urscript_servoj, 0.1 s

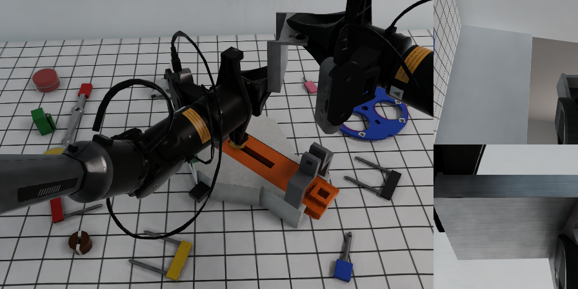R joints 19 90 -58 -46 -34 -52, 426 -49 303, 70 70 -12, 8 8 99, 6. L joints -31 107 -58 26 -47 -114, 432 -22 227, 70 -71 -1, 9 8 99, 3. Camera 17 48 581, 64 1 -77, -1 -100 -2
servoj([0.3250, 1.5742, -1.0099, -0.7960, -0.5928, -0.8999]) # right
rq_move(239) # right
servoj([-0.5335, 1.8755, -1.0148, 0.4623, -0.8247, -1.9971]) # left
rq_move(248) # left

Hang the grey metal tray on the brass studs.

servoj([0.3246, 1.5724, -1.0088, -0.8016, -0.5924, -0.8959]) # right
rq_move(217) # right
servoj([-0.5319, 1.8743, -1.0132, 0.4662, -0.8283, -1.9944]) # left
rq_move(255) # left
